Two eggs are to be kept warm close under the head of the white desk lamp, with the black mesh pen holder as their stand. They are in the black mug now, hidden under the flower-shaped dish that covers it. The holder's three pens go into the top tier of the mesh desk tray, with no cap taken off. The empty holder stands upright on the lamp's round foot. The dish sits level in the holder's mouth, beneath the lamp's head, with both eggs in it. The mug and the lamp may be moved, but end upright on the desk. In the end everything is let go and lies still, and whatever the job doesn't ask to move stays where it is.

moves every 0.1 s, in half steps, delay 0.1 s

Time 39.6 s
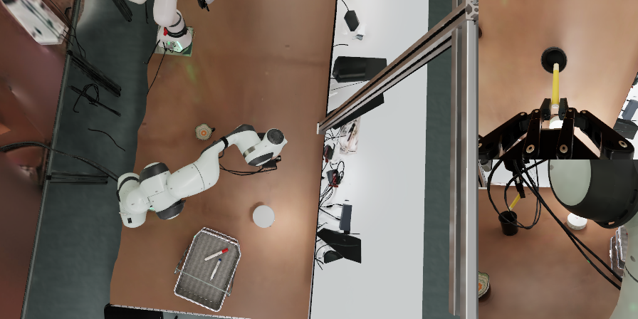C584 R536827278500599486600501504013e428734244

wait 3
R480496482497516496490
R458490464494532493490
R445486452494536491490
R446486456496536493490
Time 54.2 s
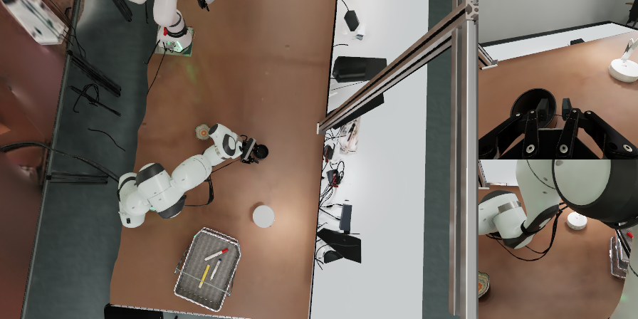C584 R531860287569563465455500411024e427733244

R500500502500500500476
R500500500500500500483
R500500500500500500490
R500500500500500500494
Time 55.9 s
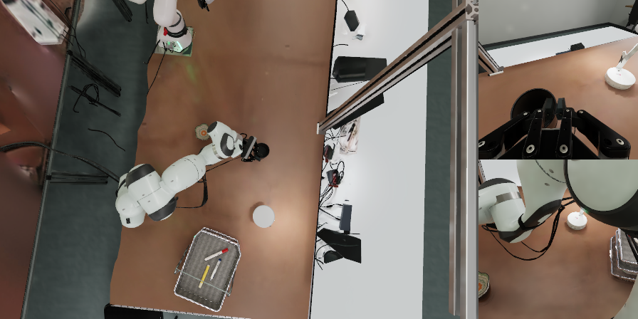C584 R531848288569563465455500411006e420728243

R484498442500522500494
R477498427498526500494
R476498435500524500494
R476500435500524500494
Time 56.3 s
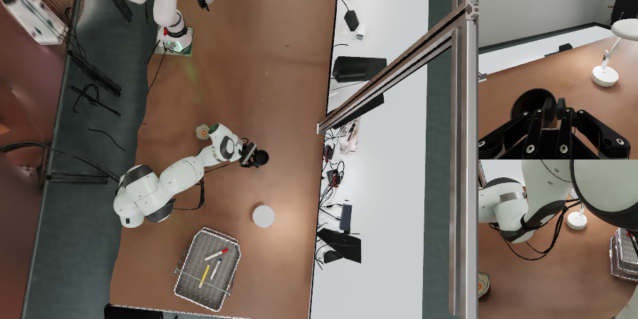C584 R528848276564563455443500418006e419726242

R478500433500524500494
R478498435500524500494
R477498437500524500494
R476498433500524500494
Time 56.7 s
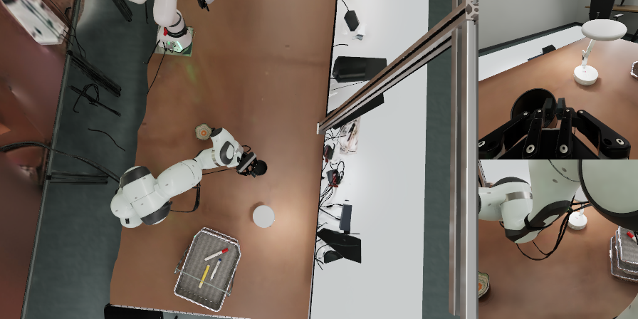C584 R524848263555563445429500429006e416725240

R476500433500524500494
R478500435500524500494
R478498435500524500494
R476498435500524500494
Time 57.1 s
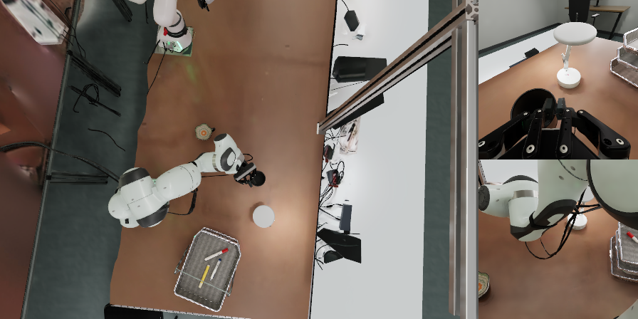C584 R520848248544563436418500443006e415724238

R476498435500524500494
R483500436500524500494
R489500435500526500494
R500502433500518500494
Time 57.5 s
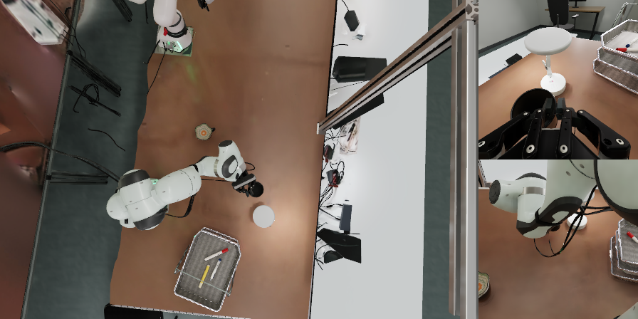C584 R516847234532562429409500459006e414723236

R509502435500510500494
R518506437
R524504438
R527504445
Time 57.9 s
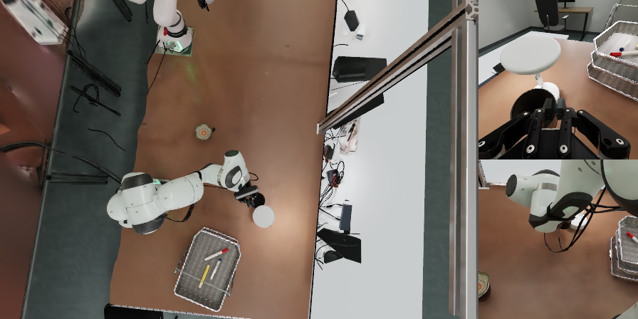C584 R518848220527562427406500466006e415723233

R527504452
R522504467
R517504474
R514506477
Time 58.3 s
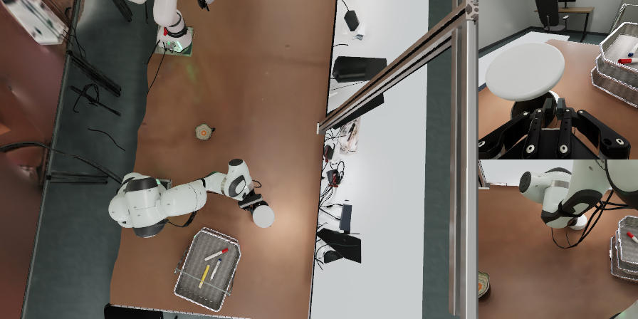C584 R523848211527562427406500465006e417725230

R514506477
R513506483
R510502488
R508502488
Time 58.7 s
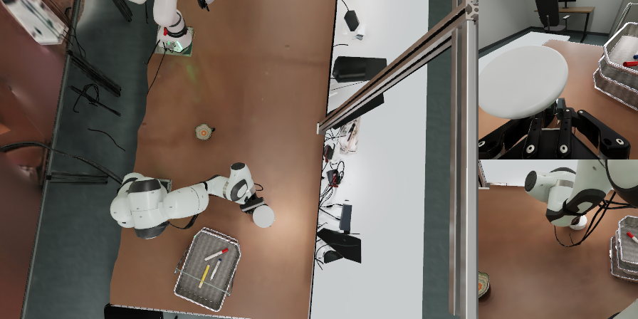C584 R525849207527562427406500465006e418726229

R504508491
R504514497
R500512502
R502506502
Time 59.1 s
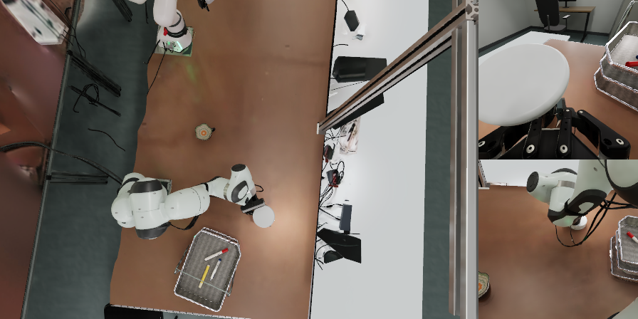C584 R526851205527563427406500465006e419726229

R502502502500500500514
R500502502500500500514
R500502500500500500514
R500502500500500500508
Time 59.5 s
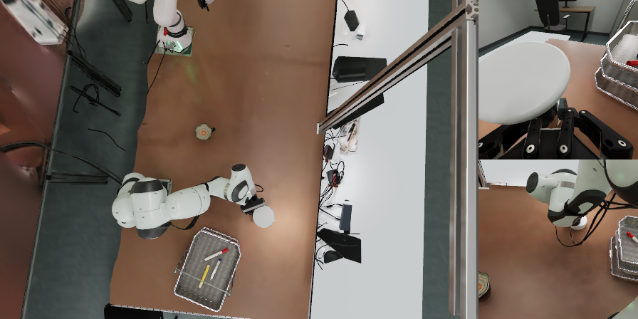C584 R526851206527563427406500465015e420727229

hold
hold
hold
hold
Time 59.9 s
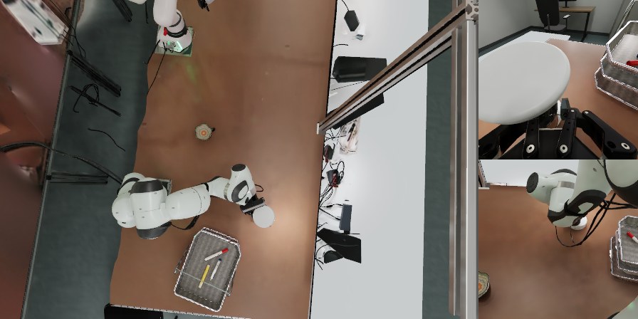C584 R526851206527563427406500465020e420726229

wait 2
R495484515
R490470529
R479458547
R473460555
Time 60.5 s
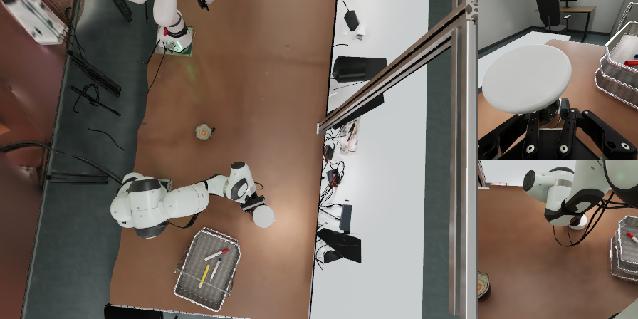C584 R525848210528563427406501465020e418725230

R475472548
R477476548
R474478552
R471476559
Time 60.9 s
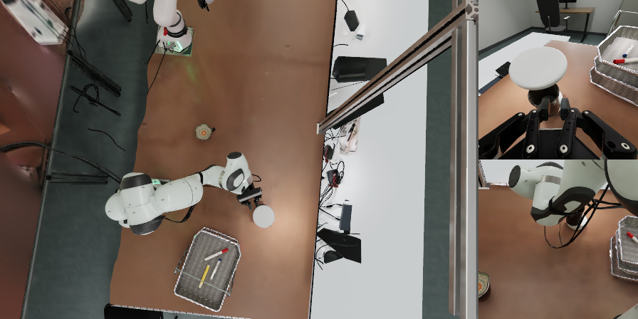C584 R521842221528563427406501465020e413722234

R471480555499496506500
R475486546500492510500
R478492539502482518500
R479492535501474524500
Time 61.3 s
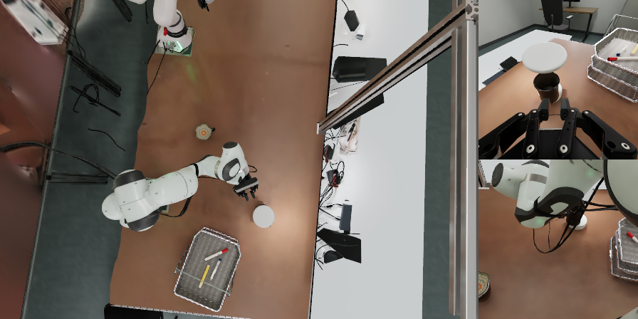C584 R516839232528564429409495460020e409721236

R478496533503472526500
R480498533503474526500
R481500535503474526500
R478498533501474526500
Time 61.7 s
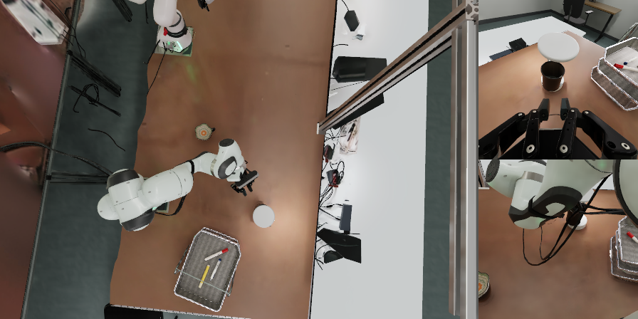C584 R513838240530570436421480442020e405719237

R478498533501472526500
R478498533504472528500
R478500533504474528500
R478500533503474526500
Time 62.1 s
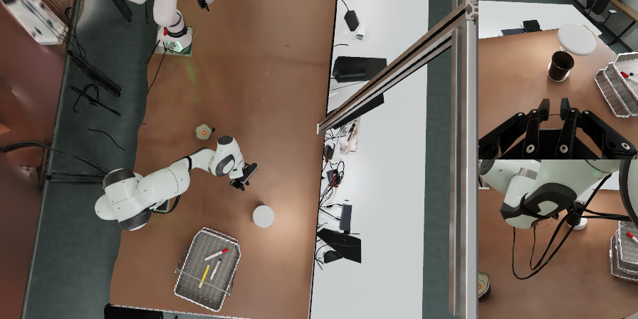C584 R509838248528577443441467427020e403718237

R481500537503474526500
R481498535503472526500
R480496533501472526500
R478498533501474526500
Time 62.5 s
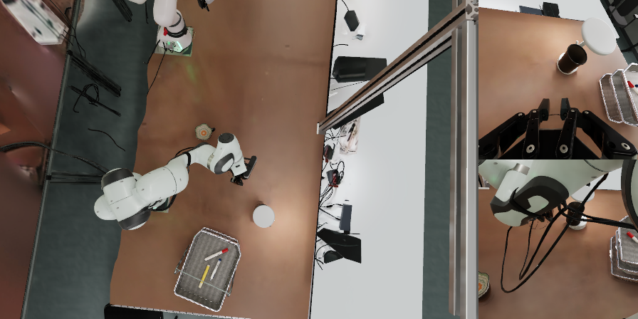C584 R505838255524583450464459416020e402718238

R479498535501474526500
R481498537502474528500
R479500537502474528500
R481498537504472528500
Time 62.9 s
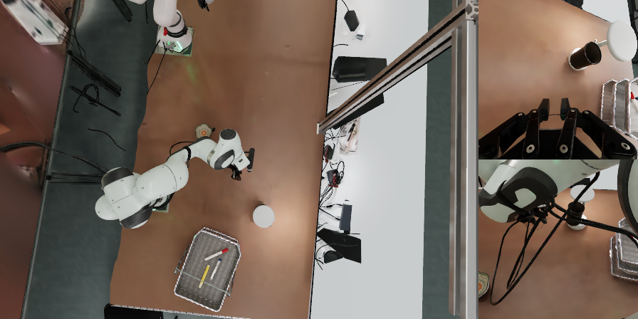C584 R501838263518587455491456411020e403718239

R481498535503472526500
R479500535503474526500
R479500537501474526500
R481500537502474528500
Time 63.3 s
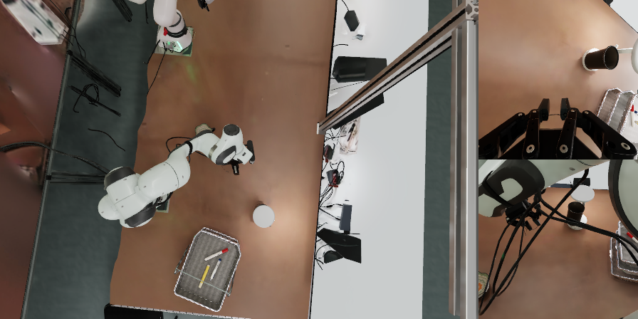C584 R497839270510591459518458411020e406719240

R481498537502472528500
R481498537503472526500
R479496537501474526500
R479496535501474526500
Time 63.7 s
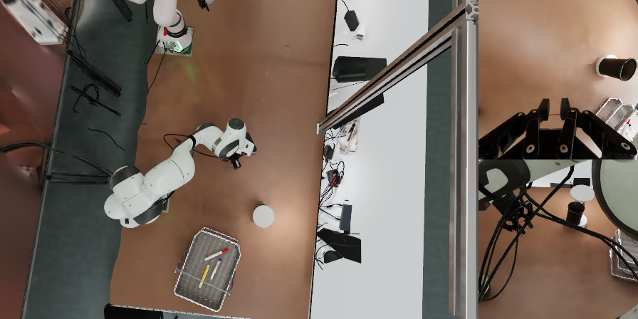C584 R494839278500592462543465417020e411722241

R481498537505472523500
R483498536508470521500
R479496535511468516500
R479498537513468516500
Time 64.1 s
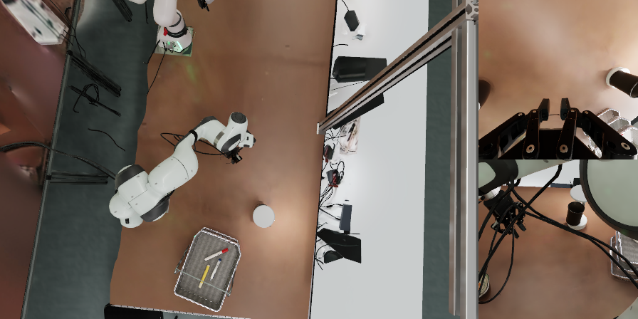C584 R490839285494593465566477428020e414724242

R480500533513468514500
R480500533513468514500
R479498535513468514500
R479498535513468516500
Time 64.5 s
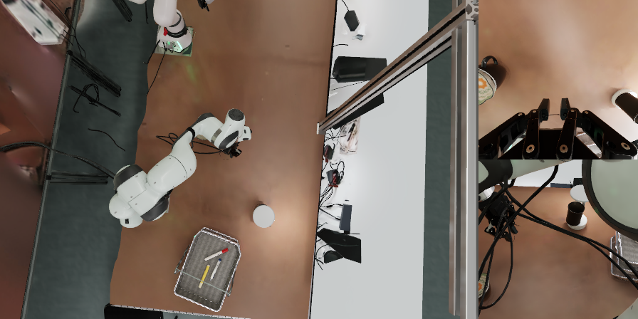C584 R486839293492596472583491445020e413723243

R480498533513466514500
R481498535513466514500
R479500537513468514500
R479500537513468516500
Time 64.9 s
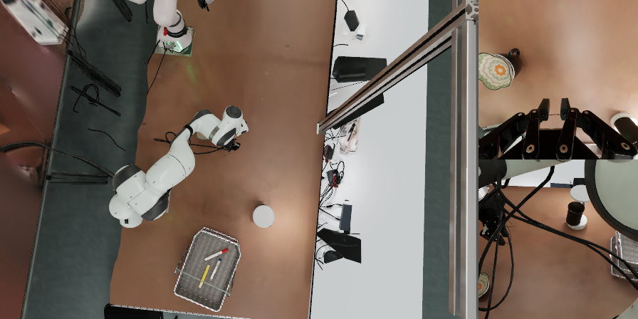C584 R482838300489597478595503468020e413723243

R483500534513468516500
R481498535513468516500
R479496535511468516500
R479496537511468514500
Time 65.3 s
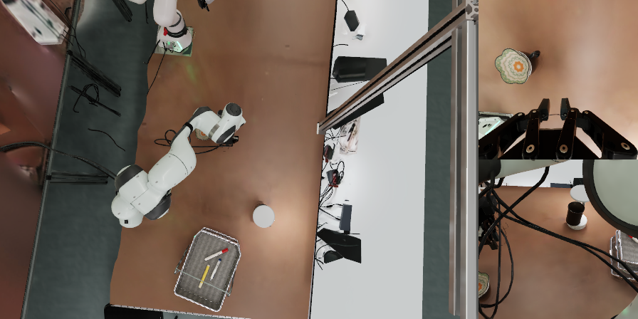C584 R479839308483597484598516492020e415724243

R481498537513468514500
R481498535513468516500
R481496535513468516500
R481496535513466516500
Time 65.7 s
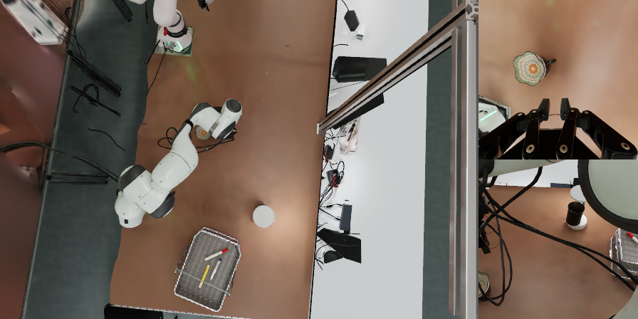C584 R475839316477597488595525518020e418726244

R481496535513466514500
R481496535511468516500
R488496521506482509500
R490498519506484509500
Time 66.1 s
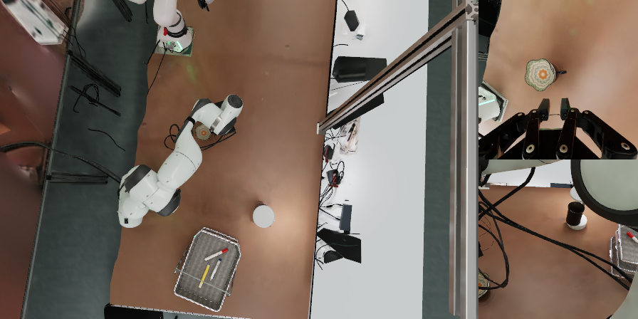C584 R471839323470595490585531542020e422729244

R488496519508480509500
R486496523508480509500
R494498511505488505500
R493496507503490504500
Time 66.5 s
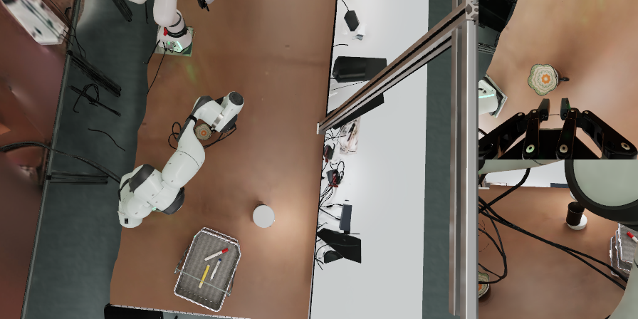C584 R470839326467594491578533553020e425732245

R492496510503488505500
R491496514504488507500
R495498513506488507500
R495498513505488505500
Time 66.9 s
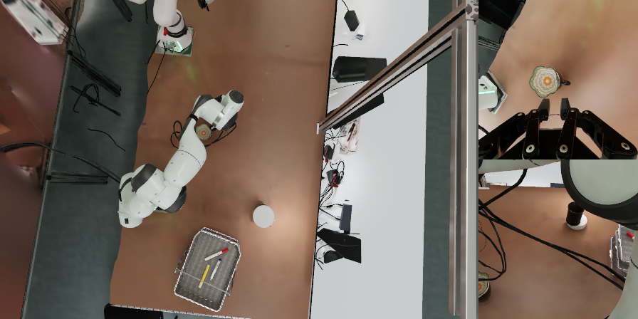C584 R468839329464593490572534560020e427733246

R494496509503490504500
R495496505
hold
hold
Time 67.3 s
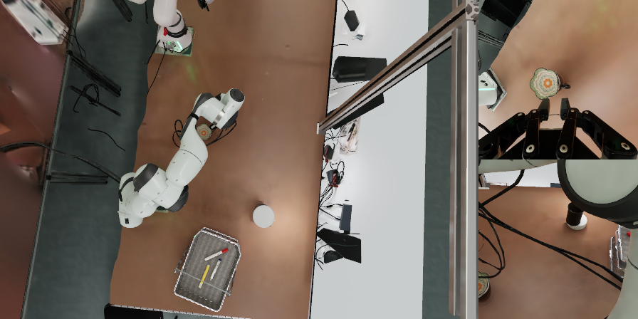C584 R467839330463592490568534564020e428735247

hold
R497498505503494504500
R492498512505488505500
R493498514505488505500
R495500513505488505500
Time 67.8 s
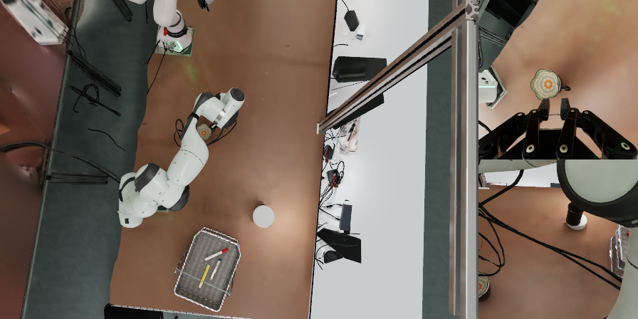C584 R466838332461592490564534569020e429735247

R495498513503488505500
R494500511503490504500
R497500507
hold
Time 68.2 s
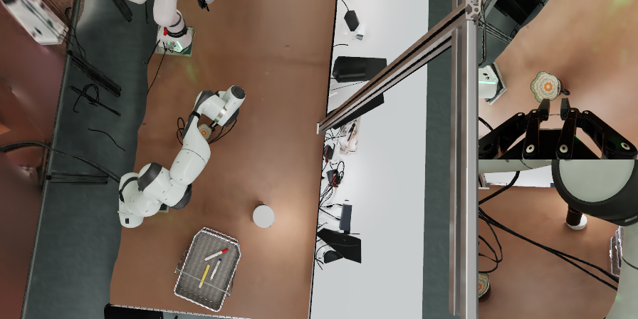C584 R465838334459591490557534574020e431737248

hold
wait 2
R482520502496506503500
R464542503493512506500
R455558507493514507500
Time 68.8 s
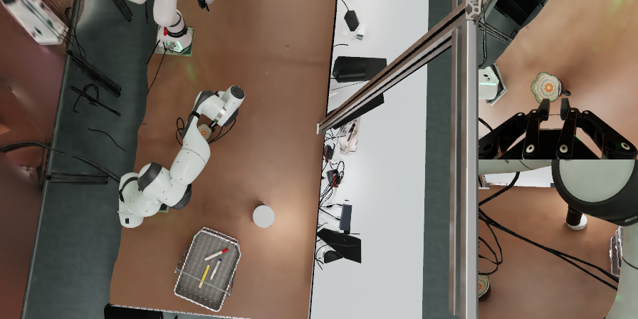C584 R463841334458590489559536572020e431738248

R461556508493514507500
R474548503497510505500
R484546503
R492534502
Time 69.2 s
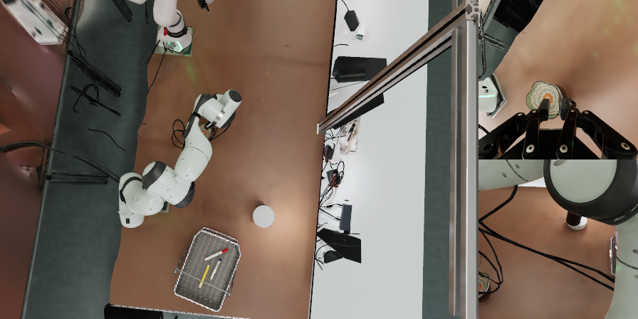C584 R456852334453588489563541566020e433740250

R496520501
R500508502
R498506500
R498506502498500500480
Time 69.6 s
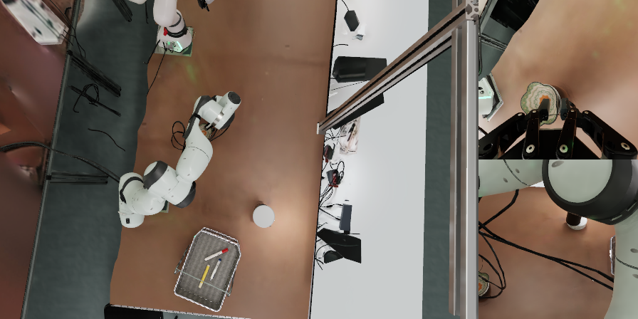C584 R455855334453588490563541566020e434741250

R500504502498500500480
R500502502500500500481
R502500500500500500489
R500500500500500500493
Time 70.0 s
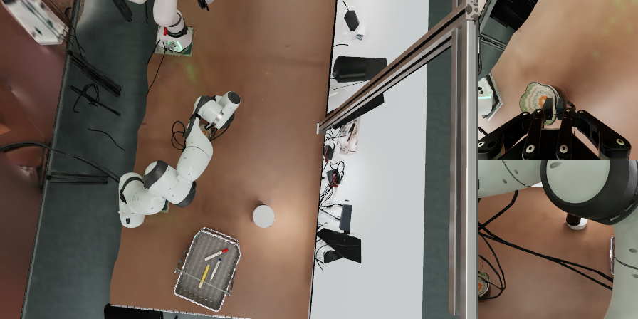C584 R455856334453588489563541566006e434742250

R500500500500500500493
R500458500500500500493
R500416500
R498428500
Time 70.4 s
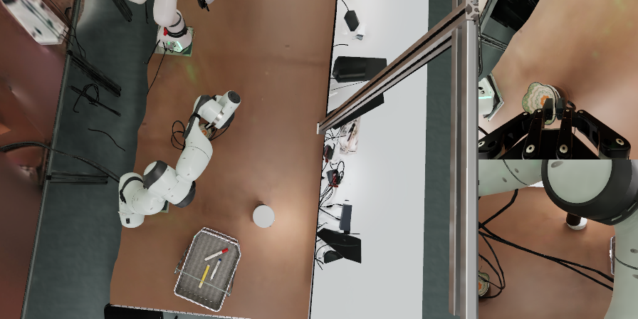C584 R455852335454588489563541566006e433741250

R496476499
R496518501
R502510502
R502492502
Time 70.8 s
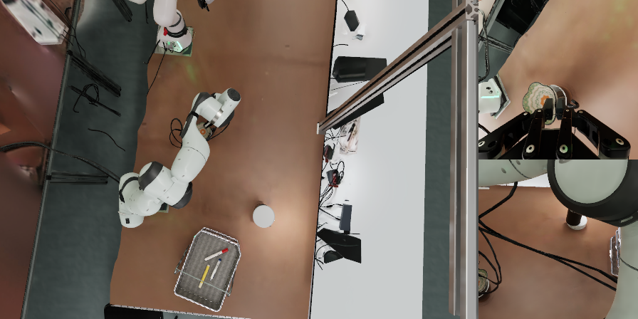C584 R455847334453588489563542566005e431738249

R498494500
hold
hold
hold
